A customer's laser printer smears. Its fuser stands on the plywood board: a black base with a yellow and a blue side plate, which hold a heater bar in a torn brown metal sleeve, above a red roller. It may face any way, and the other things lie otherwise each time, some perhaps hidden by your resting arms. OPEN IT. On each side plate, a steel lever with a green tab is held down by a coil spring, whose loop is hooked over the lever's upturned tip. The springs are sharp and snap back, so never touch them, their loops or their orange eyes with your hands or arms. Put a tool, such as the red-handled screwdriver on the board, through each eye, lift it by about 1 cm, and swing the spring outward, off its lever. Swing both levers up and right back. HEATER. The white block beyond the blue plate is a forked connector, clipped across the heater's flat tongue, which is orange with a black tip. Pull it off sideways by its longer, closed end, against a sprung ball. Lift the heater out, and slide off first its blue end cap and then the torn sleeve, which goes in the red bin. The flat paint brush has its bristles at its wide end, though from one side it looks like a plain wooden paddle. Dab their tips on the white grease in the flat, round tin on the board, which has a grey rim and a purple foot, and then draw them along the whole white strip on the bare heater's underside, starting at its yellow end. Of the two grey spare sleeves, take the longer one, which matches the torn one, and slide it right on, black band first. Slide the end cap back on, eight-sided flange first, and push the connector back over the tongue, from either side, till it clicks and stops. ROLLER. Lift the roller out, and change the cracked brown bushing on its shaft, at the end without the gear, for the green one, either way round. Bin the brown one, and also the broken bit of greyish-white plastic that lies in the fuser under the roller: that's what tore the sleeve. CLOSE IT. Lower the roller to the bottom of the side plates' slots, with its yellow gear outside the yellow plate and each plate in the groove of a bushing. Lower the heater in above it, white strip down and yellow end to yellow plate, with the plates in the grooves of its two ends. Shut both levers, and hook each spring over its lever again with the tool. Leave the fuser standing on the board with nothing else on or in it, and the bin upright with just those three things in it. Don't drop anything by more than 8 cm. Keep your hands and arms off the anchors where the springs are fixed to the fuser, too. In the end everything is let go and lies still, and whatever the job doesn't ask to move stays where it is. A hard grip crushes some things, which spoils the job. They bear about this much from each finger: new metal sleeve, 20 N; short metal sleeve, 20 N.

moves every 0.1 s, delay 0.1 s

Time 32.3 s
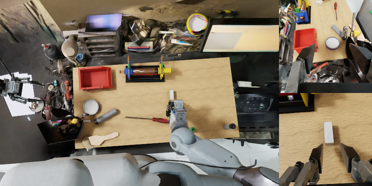C581 R539816292500579561600499501032e595697208 L398764294582557492491498400060e326711210

R496479471496476502500
R502488474497468502506
R503496473497464503506
R510503474500464503507
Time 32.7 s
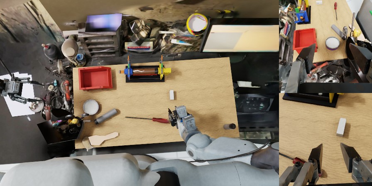C581 R535807280469580551589506545036e597668230 L398764294582557492491498400060e326711210

R511505477502465504500
R512508478504466505505e501506499
R511508482507467506500
R508510487510469508500
